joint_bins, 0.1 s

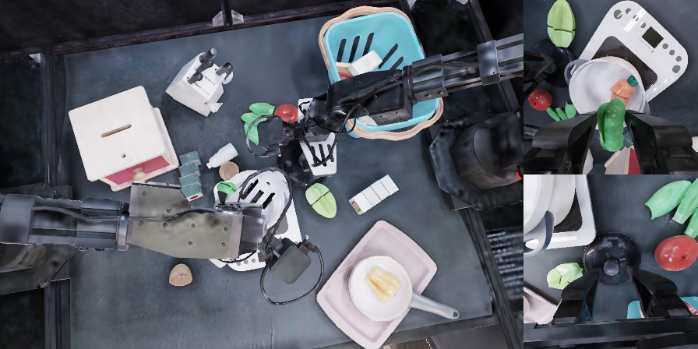R joints -14 10 29 7 44 -16, 69 -110 32, -6 12 -99, 100 -3 -6, 44. L joints -12 17 0 16 71 32, -31 28 135, 25 -10 -96, -63 74 -24, 31. Camera -124 20 702, 24 -5 -97, -17 -99 1

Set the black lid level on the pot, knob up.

128 128 128 128 128 128 161 129 132 127 128 124 126 101
